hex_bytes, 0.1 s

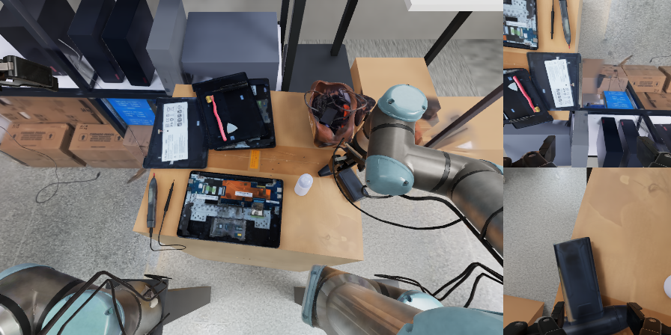R 275 688 293, 0 100 0, -98 0 -19, 70. L -373 339 299, -2 88 48, -100 -2 -1, 88. Camera 759, 0 92 40, 100 0 0

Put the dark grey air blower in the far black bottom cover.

80D7E38108008027AA34E800800800800800800000
